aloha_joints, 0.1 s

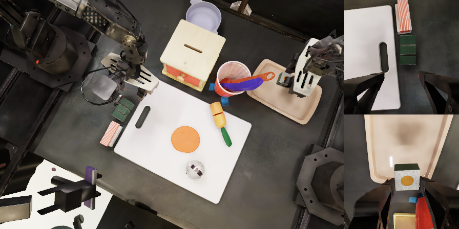R joints -41 0 29 -1 59 138, 217 -214 94, 5 2 -100, -100 -5 -5, 35. L joints 9 -2 35 -23 64 117, -19 177 87, -37 1 -93, 10 99 -3, 56. Camera -137 -9 707, 18 8 -98, 43 -90 0
[0.166, -0.031, 0.607, -0.396, 1.112, 2.047, 0.98, -0.718, 0.001, 0.499, -0.012, 1.022, 2.400, 0.61]

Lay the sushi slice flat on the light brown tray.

[0.123, -0.010, 0.662, -0.368, 1.052, 2.042, 1.00, -0.753, 0.147, 0.362, 0.005, 1.050, 2.445, 0.00]
